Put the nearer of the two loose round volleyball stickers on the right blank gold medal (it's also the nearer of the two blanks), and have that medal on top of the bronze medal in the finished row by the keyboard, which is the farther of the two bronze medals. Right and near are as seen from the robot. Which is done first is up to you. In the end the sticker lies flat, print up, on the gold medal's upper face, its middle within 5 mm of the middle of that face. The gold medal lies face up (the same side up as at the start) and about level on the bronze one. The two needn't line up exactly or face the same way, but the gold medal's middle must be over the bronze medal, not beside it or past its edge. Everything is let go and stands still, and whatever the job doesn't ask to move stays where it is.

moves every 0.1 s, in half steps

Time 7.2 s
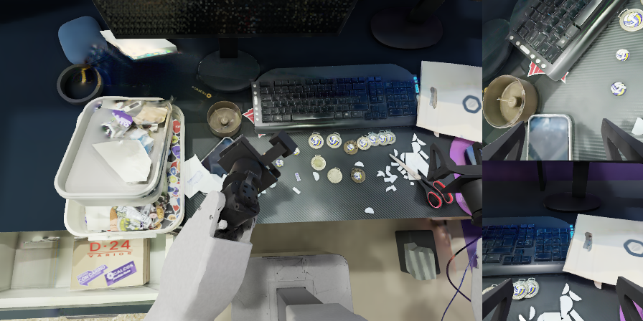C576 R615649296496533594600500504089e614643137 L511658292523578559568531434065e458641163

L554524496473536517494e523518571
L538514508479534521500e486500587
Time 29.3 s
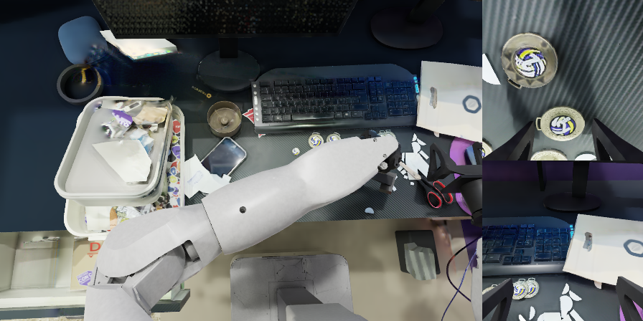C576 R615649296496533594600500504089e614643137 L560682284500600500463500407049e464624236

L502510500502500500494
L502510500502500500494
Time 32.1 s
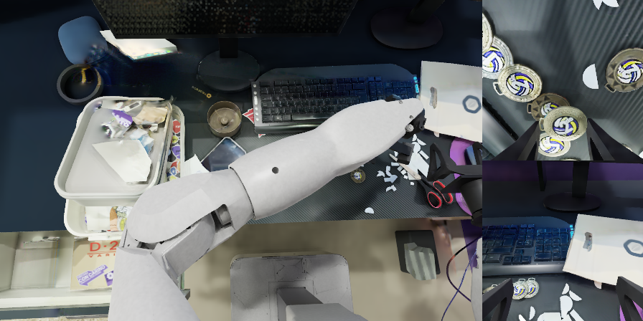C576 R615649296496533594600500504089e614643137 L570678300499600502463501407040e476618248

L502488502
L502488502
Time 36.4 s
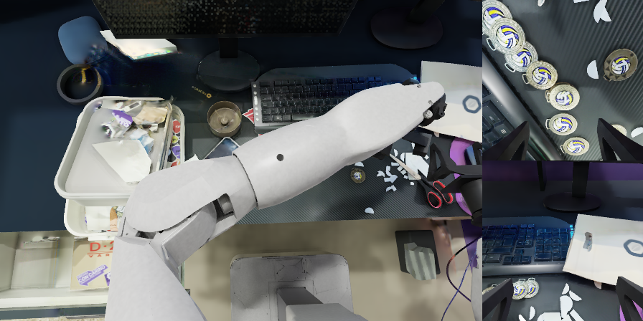C576 R615649296496533594600500504089e614643137 L573668302501600501462501407059e477613253

hold
hold
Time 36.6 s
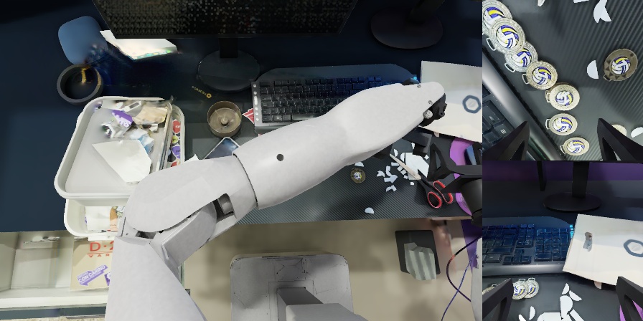C576 R615649296496533594600500504089e614643137 L573668302501600501462501407059e477613253

hold
hold
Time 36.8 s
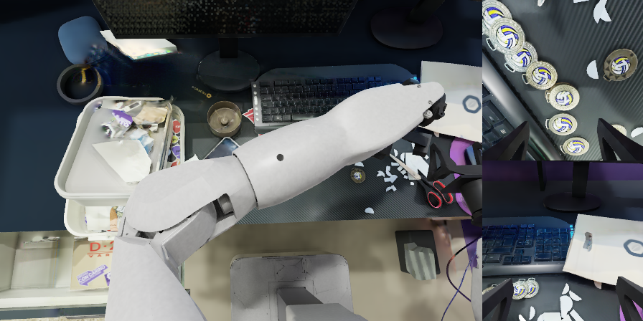C576 R615649296496533594600500504089e614643137 L573668302501600501462501407059e477613253

hold
hold
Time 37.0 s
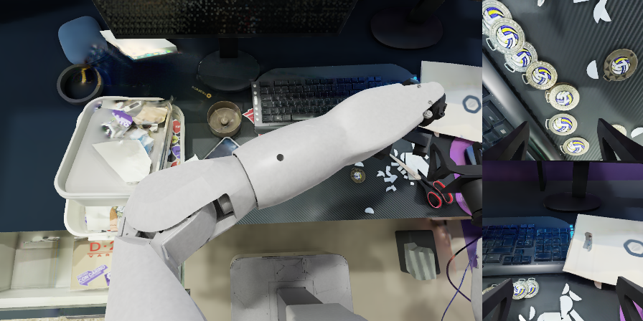C576 R615649296496533594600500504089e614643137 L573668302501600501462501407059e477613253

done
